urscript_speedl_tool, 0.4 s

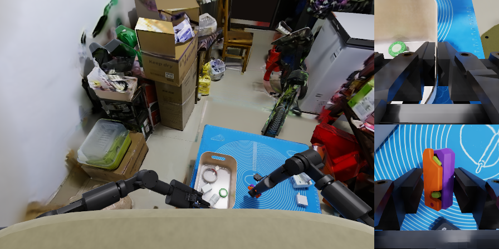R 330 885 312, -8 99 11, 83 1 56, 33. L 83 856 234, 76 64 -10, -22 10 -97, 3. Base. Camera 969, 0 77 64, 100 0 0

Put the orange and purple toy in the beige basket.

speedl(in_tool([0.125, -0.092, -0.226, 0.03, 0.03, 0.53]), a=5) # right
rq_move(169) # right
speedl(in_tool([0.000, 0.000, 0.000, 0.00, 0.00, 0.00]), a=5) # left
rq_move(255) # left
set_base([0.000, 0.000, -0.002])
